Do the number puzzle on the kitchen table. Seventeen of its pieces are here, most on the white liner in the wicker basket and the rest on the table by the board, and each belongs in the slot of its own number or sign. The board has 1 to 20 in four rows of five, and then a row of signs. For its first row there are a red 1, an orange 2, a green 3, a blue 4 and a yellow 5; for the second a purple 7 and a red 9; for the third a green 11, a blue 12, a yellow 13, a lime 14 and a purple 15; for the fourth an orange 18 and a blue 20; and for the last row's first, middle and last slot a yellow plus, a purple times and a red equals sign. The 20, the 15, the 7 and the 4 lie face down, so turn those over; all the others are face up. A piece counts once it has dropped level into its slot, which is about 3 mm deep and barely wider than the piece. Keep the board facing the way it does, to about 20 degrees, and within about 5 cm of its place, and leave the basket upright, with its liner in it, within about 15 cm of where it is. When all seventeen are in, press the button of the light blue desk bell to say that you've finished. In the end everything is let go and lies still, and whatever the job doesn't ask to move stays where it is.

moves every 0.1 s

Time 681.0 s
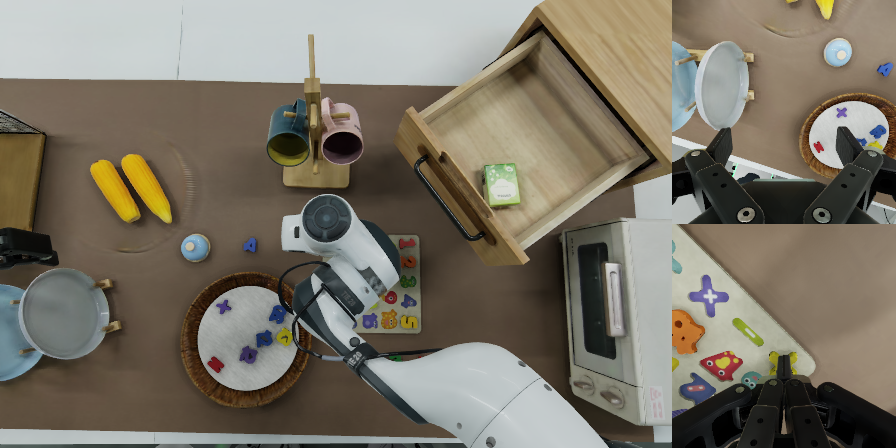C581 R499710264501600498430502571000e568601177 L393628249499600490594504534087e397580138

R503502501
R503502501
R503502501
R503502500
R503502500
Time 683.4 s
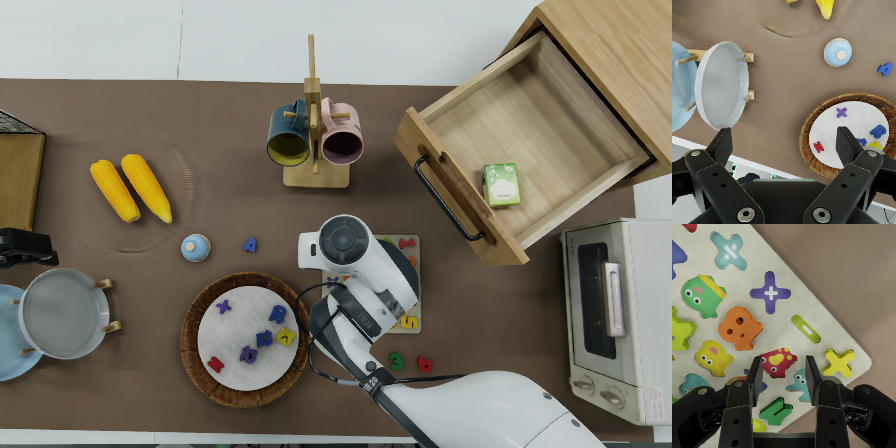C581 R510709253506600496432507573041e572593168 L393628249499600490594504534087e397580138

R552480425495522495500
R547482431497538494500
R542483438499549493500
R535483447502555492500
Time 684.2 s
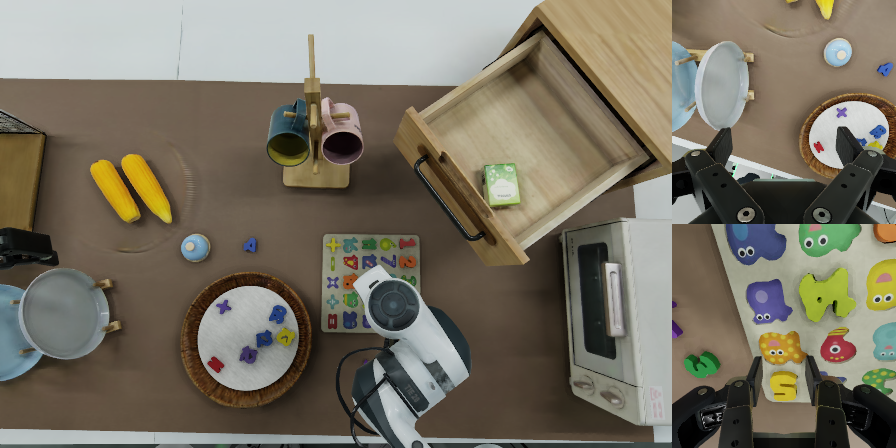C581 R535710220516597483525513596041e580580146 L393628249499600490594504534087e397580138

R522483460506553491500
R519483464506544493500
R518484467506537494500
R513484472505527496500
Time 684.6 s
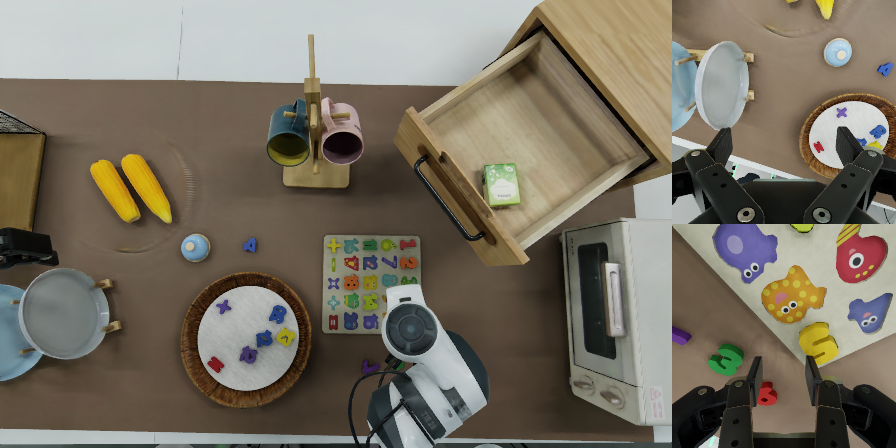C581 R543709209518596480565503576041e583578138 L393628249499600490594504534087e397580138

R509484477504520498500
R504484484503513500500
R500484489503509501500
R496484495502505502500
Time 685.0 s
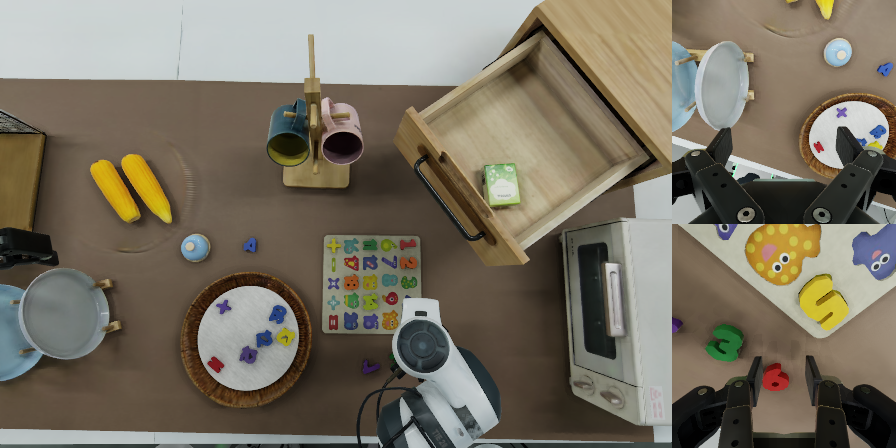C581 R548709204519596479575499566041e585577133 L393628249499600490594504534087e397580138

R493485498502503502500
R491485501502502503500
R490485501502501503500
R490485502502501503500
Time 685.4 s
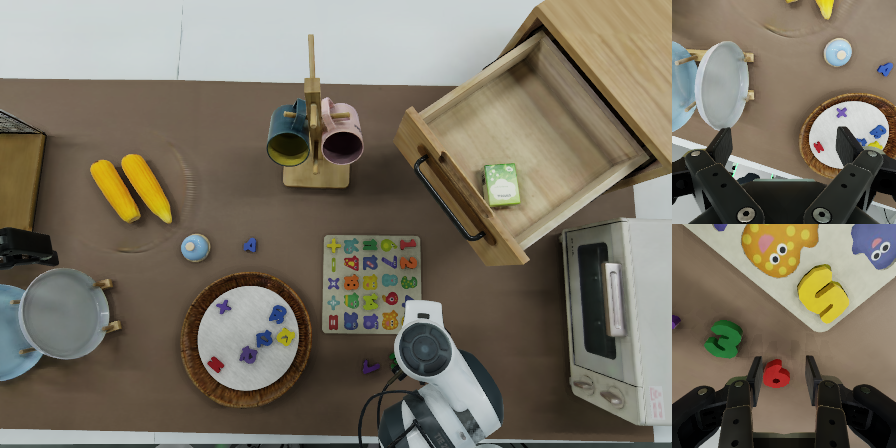C581 R548709203519596479576499565041e585577131 L393628249499600490594504534087e397580138

R490485502502501503500
R491487502
R493490501
R496495500
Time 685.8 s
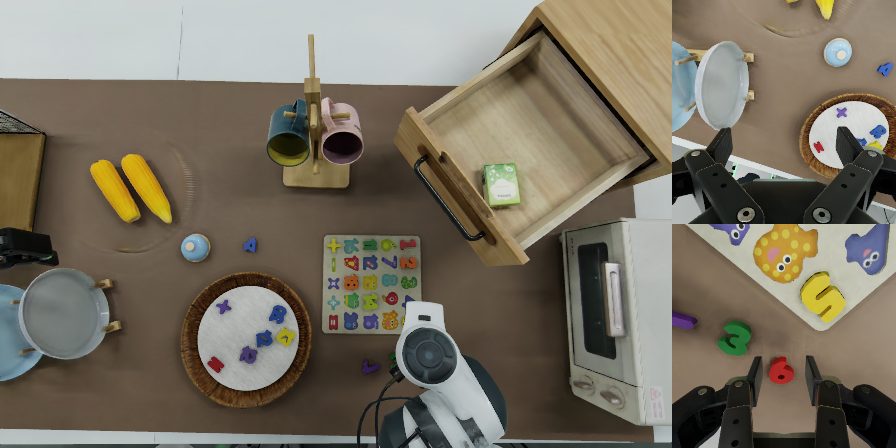C581 R546706203516597481577499564041e586576128 L393628249499600490594504534087e397580138

R498498500
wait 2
R499502501
R499502502
R499502502
R500502502
R500502502
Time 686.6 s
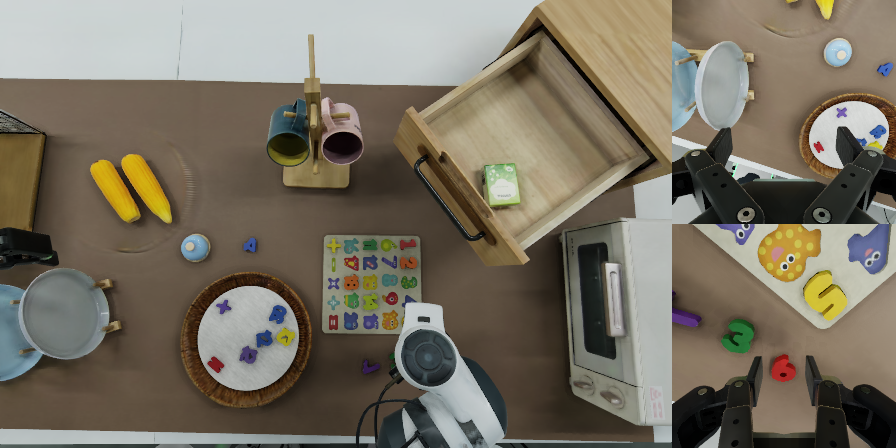C581 R546705203516597481577499564041e586576128 L393628249499600490594504534087e397580138

R500502502
R500501502
hold
hold
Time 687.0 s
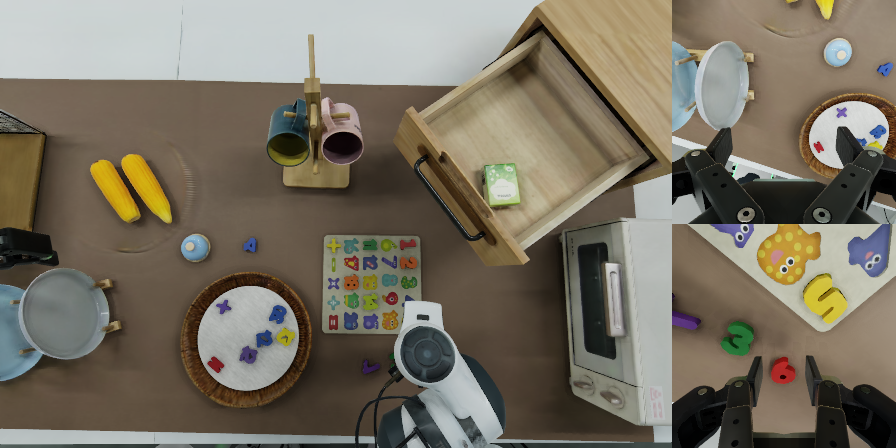C581 R545706203516597481577500564041e586576129 L393628249499600490594504534087e397580138

hold
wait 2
R505499493
R511499488
R515500482
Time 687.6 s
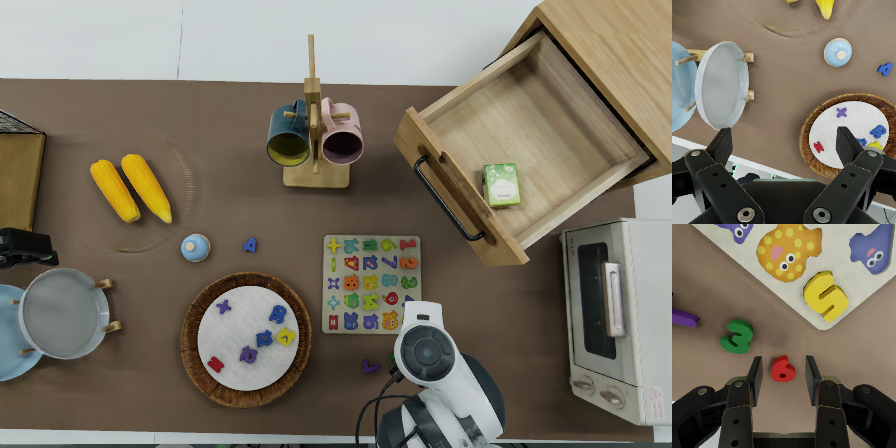C581 R546706203517596480577500564041e586576129 L393628249499600490594504534087e397580138

R519501477
R519502478
R517503481
R512504487
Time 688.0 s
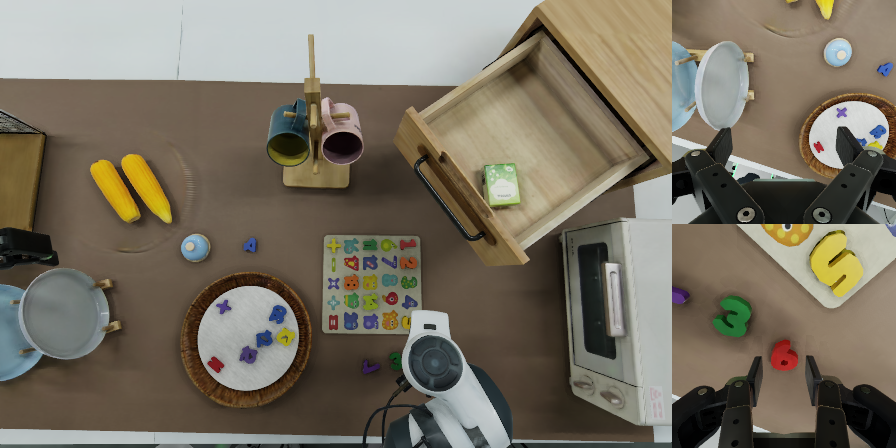C581 R550707198518596478577501564041e587576125 L393628249499600490594504534087e397580138

R508505492
R505506496503500502500
R504507498503500502500
R503508499503500502500
